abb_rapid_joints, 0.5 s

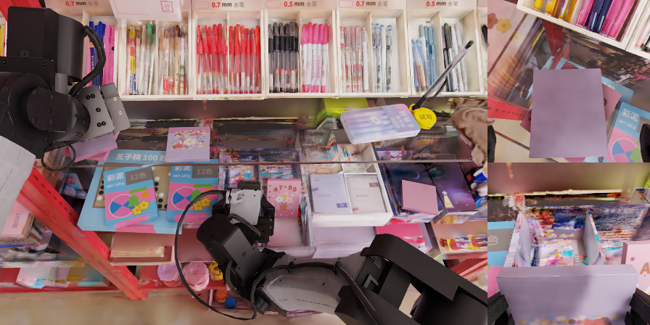R joints 52 100 39 28 51 26, 339 -6 98, 94 -6 -35, -6 -100 2, 74. L joints -5 83 99 -68 -20 -23, 354 256 327, 60 29 -74, 42 -91 -1, 97. Camera 5 8 712, 57 -2 -82, -2 -100 1
T_ROB_R: MoveAbsJ [52.2,100.1,38.6,27.7,51.1,26.3], vmax, fine, tool0;
T_ROB_R: g_MoveTo 73.6;
T_ROB_L: MoveAbsJ [-5.4,82.9,98.6,-67.8,-20.3,-23.1], vmax, fine, tool0;
T_ROB_L: g_MoveTo 97.4;

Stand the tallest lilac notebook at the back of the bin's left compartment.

T_ROB_R: MoveAbsJ [49.3,104.4,41.5,33.0,46.2,22.4], vmax, fine, tool0;
T_ROB_R: g_MoveTo 67.0;
T_ROB_L: MoveAbsJ [-5.4,82.9,98.6,-67.8,-20.2,-23.1], vmax, fine, tool0;
T_ROB_L: g_MoveTo 98.2;
